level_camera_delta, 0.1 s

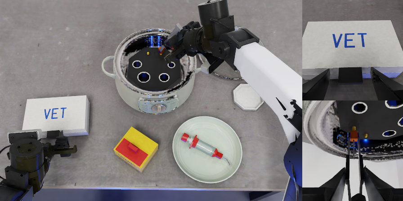R 51 569 491, -55 63 55, -71 0 -71, 24. L -277 687 257, -6 58 81, 100 0 7, 55. Camera 754, 0 88 47, 100 0 0

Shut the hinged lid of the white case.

R500506500500500500498 L500500500500500500501
